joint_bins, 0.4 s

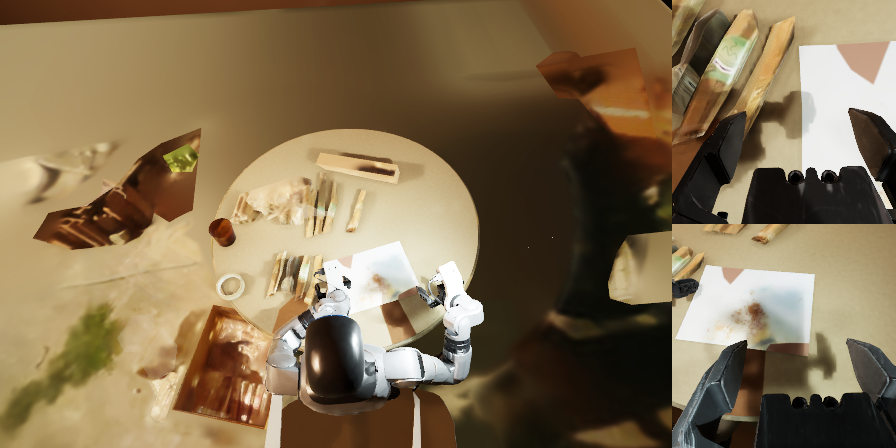R joints -1 -44 -42 -33 -6 79 83, 245 -282 199, 74 30 -60, 36 -93 -3, 84. L joints -39 12 -53 2 -79 18 87, 329 18 56, 70 18 -69, 23 -97 -2, 84. Camera -131 2 1184, 52 -1 -85, -7 -100 -2

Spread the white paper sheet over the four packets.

128 128 128 128 128 128 128 255 129 127 127 129 129 127 128 255
